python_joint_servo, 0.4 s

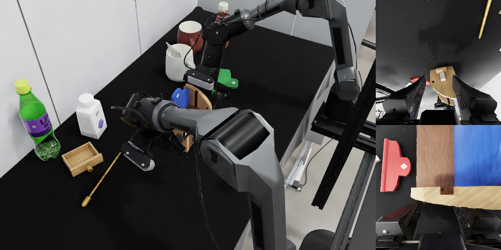R joints 17 114 -75 28 51 -89, 354 -103 23, -1 42 -91, 100 0 -1, 61. L joints -18 104 -74 -30 55 -79, 348 112 78, 6 -45 -89, 98 -17 15, 56. Camera -2 635 787, 33 -61 -72, -88 -48 0
right.servo_j([0.290, 1.992, -1.314, 0.488, 0.887, -1.558])
right.gripper.move(0.061)
left.servo_j([-0.306, 1.816, -1.295, -0.526, 0.966, -1.375])
left.gripper.move(0.056)

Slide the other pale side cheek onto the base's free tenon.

right.servo_j([0.293, 2.000, -1.314, 0.494, 0.870, -1.559])
right.gripper.move(0.060)
left.servo_j([-0.305, 1.891, -1.344, -0.601, 0.981, -1.494])
